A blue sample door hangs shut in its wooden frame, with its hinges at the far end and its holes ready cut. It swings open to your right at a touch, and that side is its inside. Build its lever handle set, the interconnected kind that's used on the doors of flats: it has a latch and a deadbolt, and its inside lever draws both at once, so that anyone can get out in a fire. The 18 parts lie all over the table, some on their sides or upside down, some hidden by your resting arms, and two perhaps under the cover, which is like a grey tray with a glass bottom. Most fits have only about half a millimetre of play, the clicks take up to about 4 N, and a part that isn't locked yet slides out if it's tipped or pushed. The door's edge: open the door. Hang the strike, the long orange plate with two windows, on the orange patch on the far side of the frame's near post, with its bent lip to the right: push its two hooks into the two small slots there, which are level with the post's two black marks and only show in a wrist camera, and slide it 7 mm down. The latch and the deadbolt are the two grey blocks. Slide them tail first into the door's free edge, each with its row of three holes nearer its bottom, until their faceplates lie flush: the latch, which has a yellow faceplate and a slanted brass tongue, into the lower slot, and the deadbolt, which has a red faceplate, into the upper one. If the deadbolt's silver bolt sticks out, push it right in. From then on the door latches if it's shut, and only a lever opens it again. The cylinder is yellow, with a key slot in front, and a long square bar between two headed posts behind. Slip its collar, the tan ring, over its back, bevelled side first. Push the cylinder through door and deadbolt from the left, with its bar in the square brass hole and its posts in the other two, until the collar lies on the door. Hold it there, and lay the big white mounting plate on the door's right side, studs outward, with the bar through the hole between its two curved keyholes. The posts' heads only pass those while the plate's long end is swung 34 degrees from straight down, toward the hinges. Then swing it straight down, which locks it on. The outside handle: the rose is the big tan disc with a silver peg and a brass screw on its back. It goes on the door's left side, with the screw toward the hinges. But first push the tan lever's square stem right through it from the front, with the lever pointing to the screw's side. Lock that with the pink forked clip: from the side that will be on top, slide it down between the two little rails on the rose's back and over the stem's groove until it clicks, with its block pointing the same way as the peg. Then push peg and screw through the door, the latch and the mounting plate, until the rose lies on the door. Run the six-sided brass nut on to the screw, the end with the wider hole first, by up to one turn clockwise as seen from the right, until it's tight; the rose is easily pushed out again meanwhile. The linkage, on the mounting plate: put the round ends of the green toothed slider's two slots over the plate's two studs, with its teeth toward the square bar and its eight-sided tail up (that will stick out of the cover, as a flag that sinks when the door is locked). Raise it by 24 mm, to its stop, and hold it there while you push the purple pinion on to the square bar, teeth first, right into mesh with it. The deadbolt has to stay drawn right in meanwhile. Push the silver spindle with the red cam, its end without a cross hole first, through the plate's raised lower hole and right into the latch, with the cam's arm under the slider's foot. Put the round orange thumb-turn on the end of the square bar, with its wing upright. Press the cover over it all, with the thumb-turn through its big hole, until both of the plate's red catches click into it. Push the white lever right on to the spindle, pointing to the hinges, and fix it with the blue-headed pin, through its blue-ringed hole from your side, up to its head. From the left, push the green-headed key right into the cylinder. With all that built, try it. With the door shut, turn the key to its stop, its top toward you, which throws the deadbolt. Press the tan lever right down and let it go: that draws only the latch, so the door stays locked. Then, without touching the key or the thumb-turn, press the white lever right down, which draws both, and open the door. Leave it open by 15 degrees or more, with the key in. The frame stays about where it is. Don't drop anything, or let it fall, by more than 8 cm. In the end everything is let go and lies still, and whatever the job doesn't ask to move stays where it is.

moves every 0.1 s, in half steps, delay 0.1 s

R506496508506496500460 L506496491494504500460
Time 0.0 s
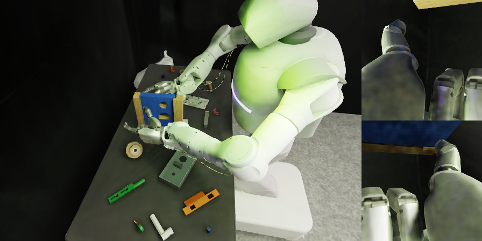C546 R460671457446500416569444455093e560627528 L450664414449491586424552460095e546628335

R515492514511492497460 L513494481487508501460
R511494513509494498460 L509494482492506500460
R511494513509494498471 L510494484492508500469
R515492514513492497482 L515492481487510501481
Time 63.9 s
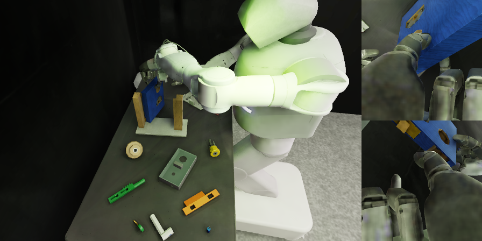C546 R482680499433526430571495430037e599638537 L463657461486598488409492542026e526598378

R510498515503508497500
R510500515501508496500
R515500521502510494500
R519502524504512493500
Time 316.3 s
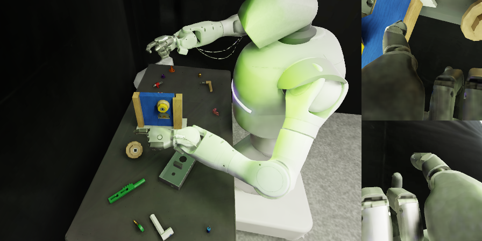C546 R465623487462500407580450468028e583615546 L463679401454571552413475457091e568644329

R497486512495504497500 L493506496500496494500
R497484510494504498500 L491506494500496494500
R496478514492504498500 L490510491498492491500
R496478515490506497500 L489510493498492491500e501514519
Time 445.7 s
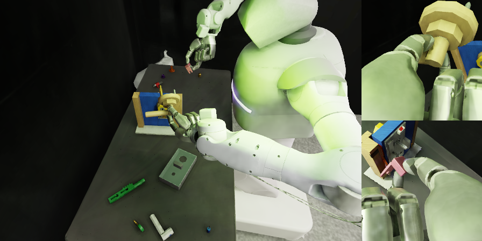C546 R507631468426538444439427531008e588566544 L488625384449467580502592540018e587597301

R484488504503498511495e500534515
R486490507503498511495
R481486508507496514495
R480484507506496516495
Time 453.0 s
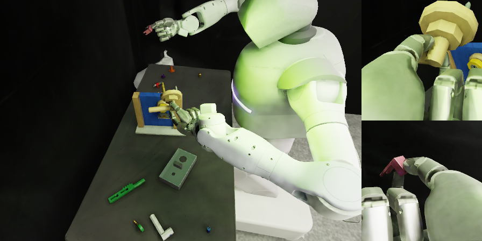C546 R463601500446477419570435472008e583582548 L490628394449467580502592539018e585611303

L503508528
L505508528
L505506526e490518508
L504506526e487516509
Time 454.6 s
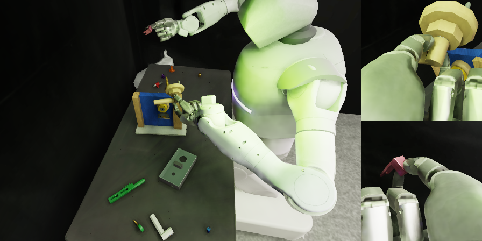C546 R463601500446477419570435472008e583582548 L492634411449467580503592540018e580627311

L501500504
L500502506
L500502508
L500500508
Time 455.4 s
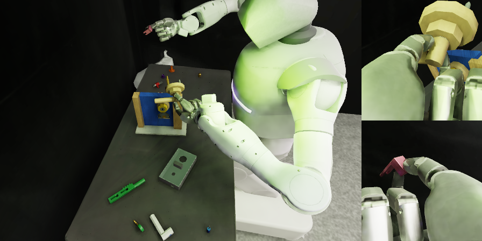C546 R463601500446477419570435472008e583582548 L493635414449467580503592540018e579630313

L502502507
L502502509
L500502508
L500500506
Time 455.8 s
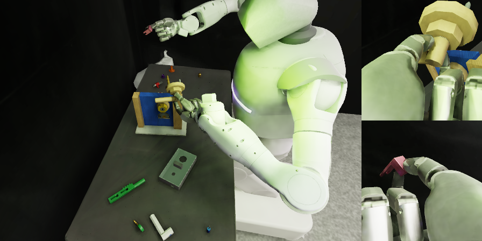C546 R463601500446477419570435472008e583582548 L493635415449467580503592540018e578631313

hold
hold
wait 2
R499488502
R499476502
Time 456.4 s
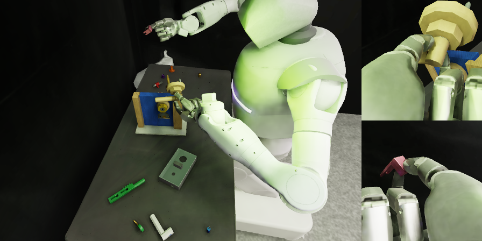C546 R463601500446477419570435472008e583582548 L493635416449467580502592540018e578631314

R500480500
R500480500
R500474500
R500470500
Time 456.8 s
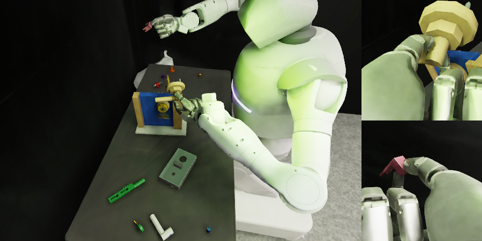C546 R463597500446477419570435471008e584581548 L493635416449467580502592540018e578631314

R500474500
R500474500
R500470500
R500476500
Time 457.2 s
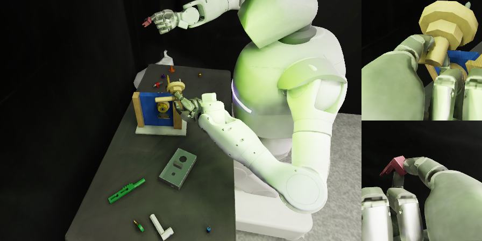C546 R463591500446477419570435471008e585581548 L493635416449467580502592540018e578631314

R499488502
R501498502
hold
hold
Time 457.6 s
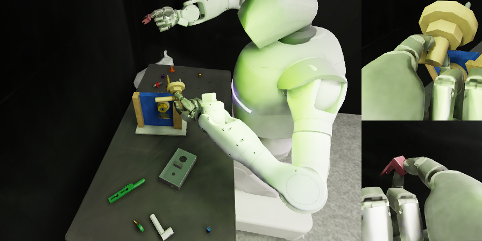C546 R463589501446477419570435471008e585581548 L493635416449467580502592540018e578631314

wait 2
R500510500
R500522500
R500524500
R500524500
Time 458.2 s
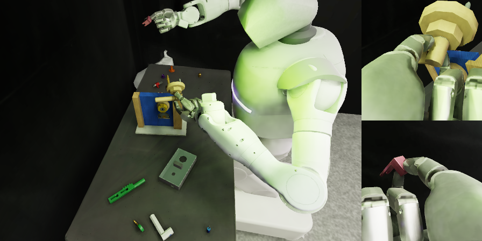C546 R463591501446476419570435472008e585581548 L493635416449467580502592540018e578631314

R500528500
R500530500
R499530502
R499524502
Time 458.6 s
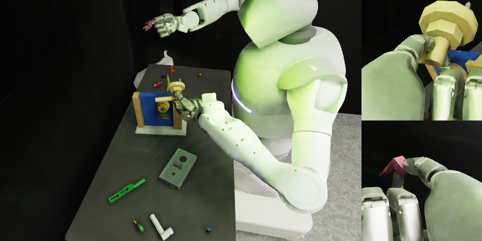C546 R463597501446476419570435472008e584582548 L493635416449467580502592540018e578631314

R501506511
R503490519
R504484524
R504486524
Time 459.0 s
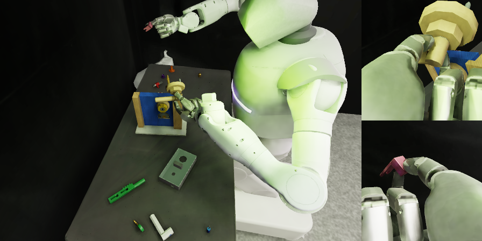C546 R463598503446477419570435472008e585582548 L493635416449467580502592540018e578631314

R502486523
R503484521
R503482521
R505482522
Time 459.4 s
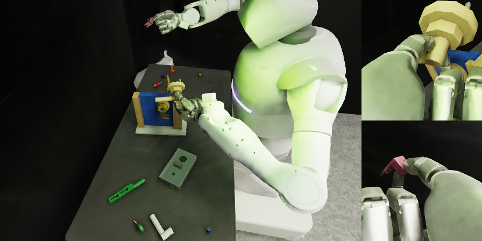C546 R464595508446477419570435472008e588583549 L493635416449467580502592540018e578631314

R505482522
R503484519
R502482517
R503482519
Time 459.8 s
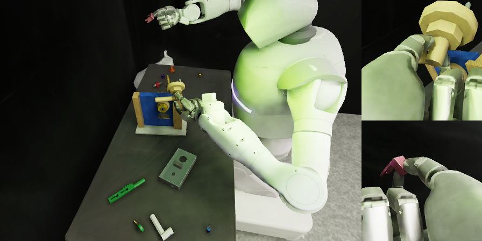C546 R464591512446477419570435472008e590584550 L493635416449467580502592540018e578631314

R504484518
R501492511
hold
hold
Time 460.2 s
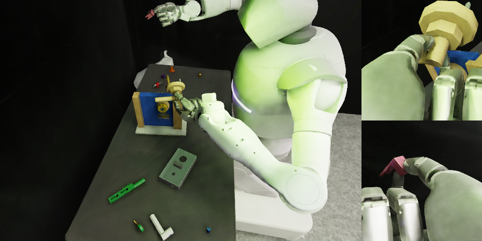C546 R465589515446477419570435472008e591584550 L493635416449467580502592540018e578631314

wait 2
R499508489
R497516481
R496514482
R498514485
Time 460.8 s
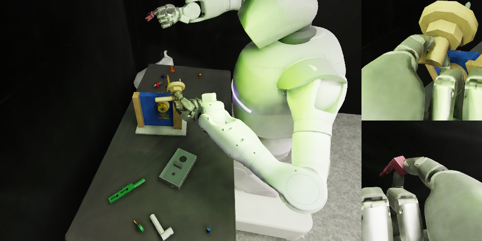C546 R464590513446477419570435472008e590584550 L493635416449467580502592540018e578631314

R497516481
R497518481
R496516482
R498514485
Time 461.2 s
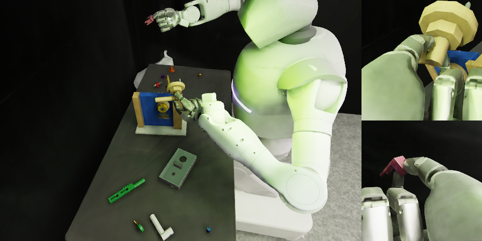C546 R464594509446477419570435472008e588583549 L493635416449467580502592540018e578631314

R498508491
R498508491
R497510489
R497512489
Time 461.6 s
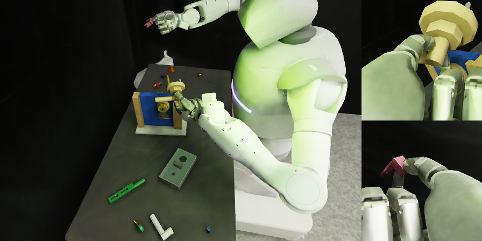C546 R464595507446477419570435472008e587583549 L493635416449467580502592540018e578631314

R499510489
R498508491
R498508491
R500508492
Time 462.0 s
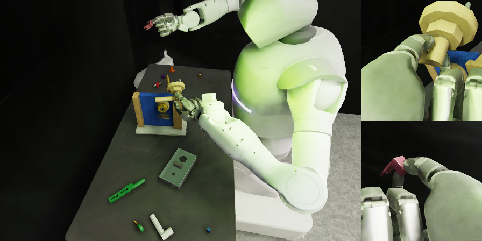C546 R463597505446477419570435472008e586583549 L493635416449467580502592540018e578631314

R500508494
R497506495
R497506495
R499504498
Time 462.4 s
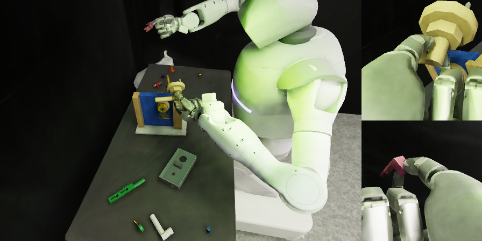C546 R463599503446477419570435472008e585582548 L493635416449467580502592540018e578631314

R499502496
R499504496
R499506496
R500506494
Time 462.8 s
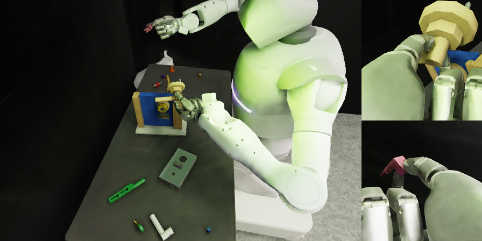C546 R463599502446477419570435472008e584582548 L493635416449467580502592540018e578631314

R500504494
R499504496
R499506496
R498506493
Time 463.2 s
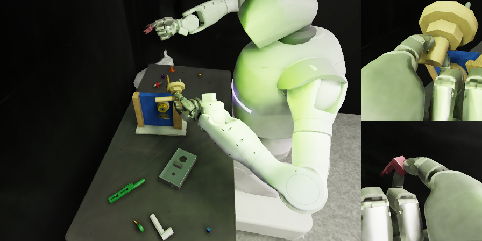C546 R463600501446477419570435472008e583582548 L493635416449467580502592540018e578631314

R499504496
hold
hold
hold
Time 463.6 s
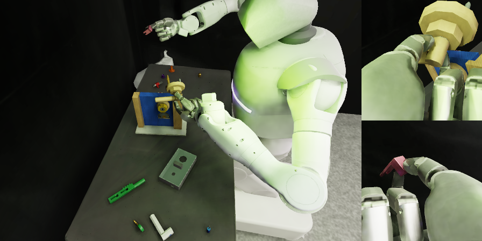C546 R463601500446477419570435472008e583582548 L493635416449467580502592540018e578631314

hold
R500488500
R500476500
R500480500
R500480500
R500474500
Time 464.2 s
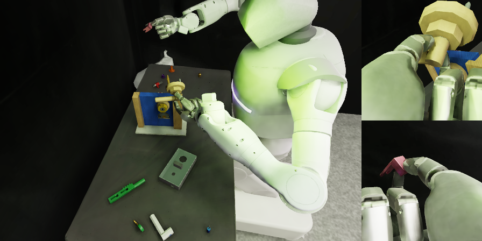C546 R463598500446477419570435472008e584582548 L493635416449467580502592540018e578631314

R500470500
R499472502
R500480500
R500480500
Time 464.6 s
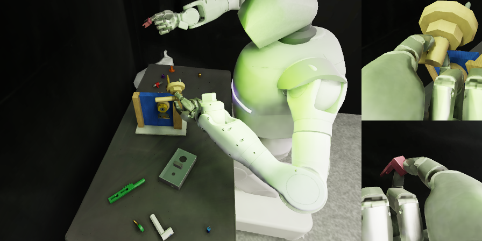C546 R463592500446477419570435472008e585581548 L493635416449467580502592540018e578631314

R500474500
R500470500
R500470500
R500470500
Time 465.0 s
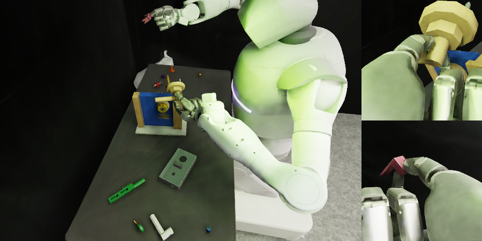C546 R463587500446477419570435472008e586580548 L493635416449467580502592540018e578631314

R499470502
R499472502
R500472500
R500470500
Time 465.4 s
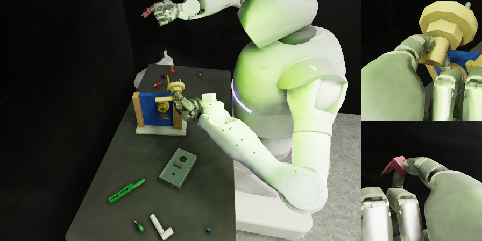C546 R463581500446477419570435472008e586579548 L493635416449467580502592540018e578631314

R498476499
R498478499e499506502
R500474500e499508502
R499480502
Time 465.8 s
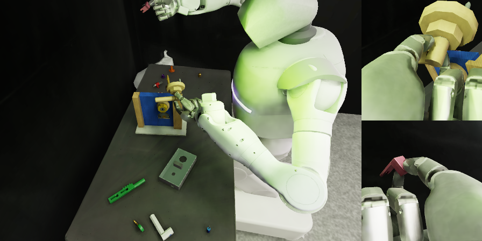C546 R463575500446476419570435472008e586579548 L493635416449467580502592540018e578631314

R500490500
hold
hold
hold
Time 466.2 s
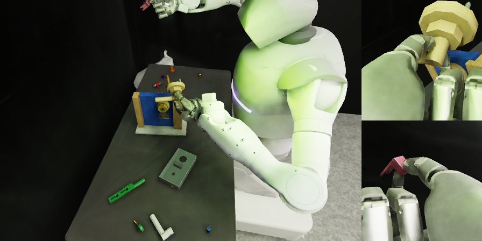C546 R462574501446477419570435472008e587579548 L493635416449467580502592540018e578631314

R500512500
R500524500
R500530500
R500518500
R500520500
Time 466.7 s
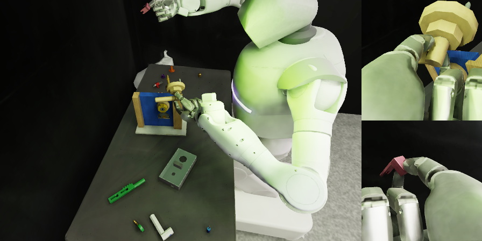C546 R462578500446477419570435472008e586580548 L493635416449467580502592540018e578631314

R500526500
R500530500
R501528498
R501530498
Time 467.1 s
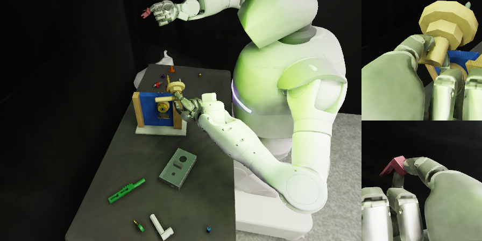C546 R462583500446477419570435472008e586581548 L493635416449467580502592540018e578631314

R502524501
R502524501
R500528500
R500530500
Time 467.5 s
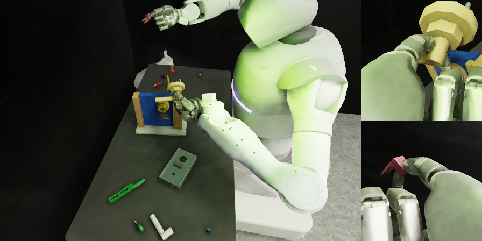C546 R463587500446476419570435472008e586582549 L493635416449467580502592540018e578631314

R500528500
R500528500
R501528498
R501520511
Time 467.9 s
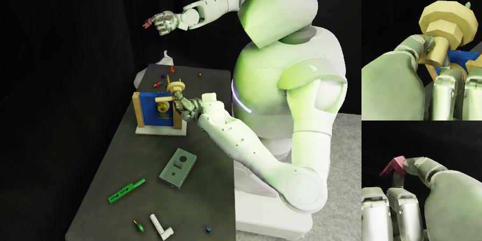C546 R463594501446476420570435472008e585583549 L493635416449467580502592540018e578631314

R502510523
R504506526e513518506
R505494522e513516506
R505486522
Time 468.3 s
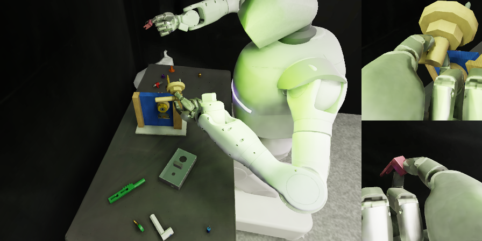C546 R463596504446477419570435472008e586585549 L493635416449467580502592540018e578631314

R503478519
R503478519
R503478519
R504480518
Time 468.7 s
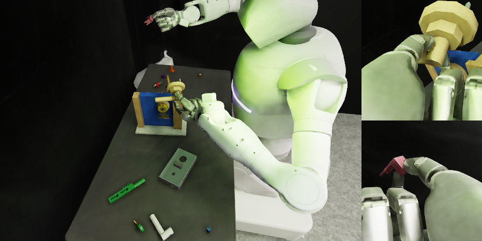C546 R464593508446477419570435472008e588586550 L493635416449467580502592540018e578631314

R504480518
R503478519
R503478519
R504478518
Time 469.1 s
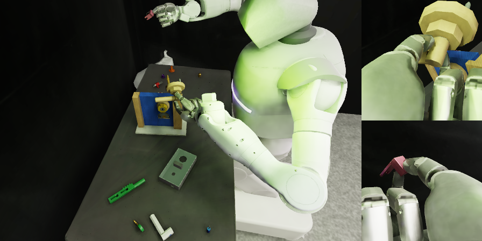C546 R464588513446477419570435472008e590586550 L493635416449467580502592540018e578631314

R502478517
R501480519
R503480519
R504478518
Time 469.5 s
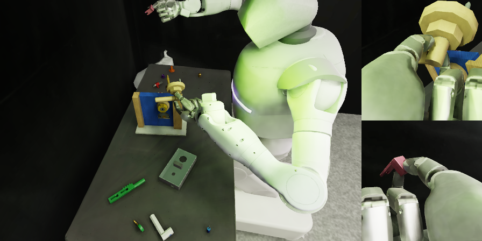C546 R465583517446477419570435472008e592586550 L493635416449467580502592540018e578631314

R504478518
R503478519
R503478519
R502482515
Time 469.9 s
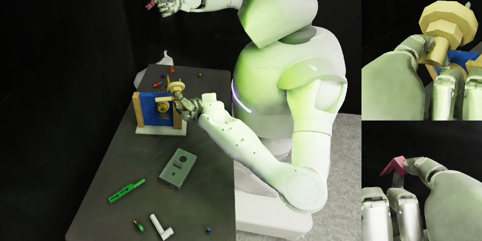C546 R466579520446477419570435472008e593586551 L493635416449467580502592540018e578631314

R502482515
R504480518
R503478519
R503486513
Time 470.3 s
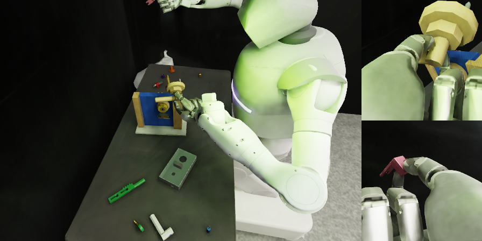C546 R466575524446477419570435471008e593586551 L493635416449467580502592540018e578631314

R501496504
hold
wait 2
R500508492
R498518483
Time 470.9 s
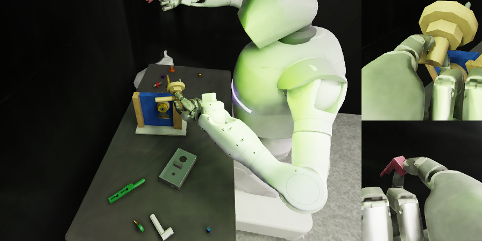C546 R466574525446477419570435472008e593586551 L493635416449467580502592540018e578631314

R496520482
R496518484
R496520482
R499522481
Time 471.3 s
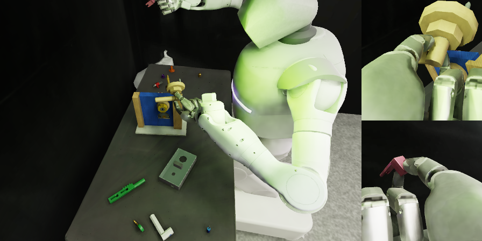C546 R466578521446476419570435472008e593586551 L493635416449467580502592540018e578631314

R499522481
R496522482
R496522482
R497522481
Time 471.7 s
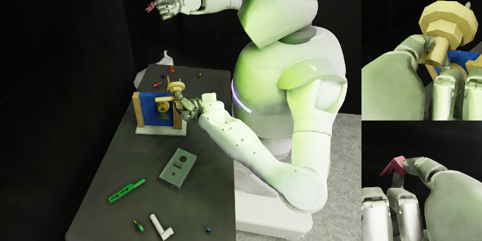C546 R465582517446476419570435472008e592586551 L493635416449467580502592540018e578631314

R497522481
R497520481
R496520482
R497516487
